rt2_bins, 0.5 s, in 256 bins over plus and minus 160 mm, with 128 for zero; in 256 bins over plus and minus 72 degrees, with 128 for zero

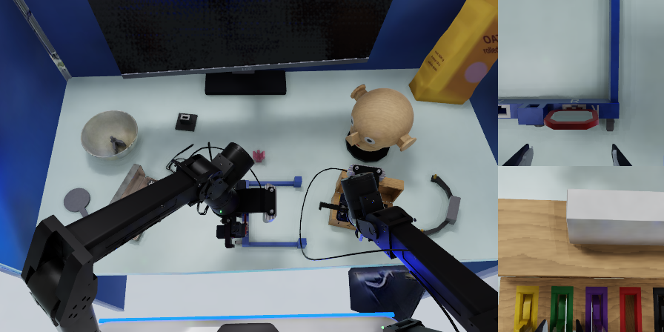R 305 -260 59, 49 -13 -86, -24 -97 1, 19. L 273 9 87, 0 -28 -96, -100 3 -1, 55. Camera -4 -5 864, 46 -1 -89, -2 -100 0

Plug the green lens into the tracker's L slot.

0 129 127 129 128 127 128 255 129 128 130 127 128 129 99
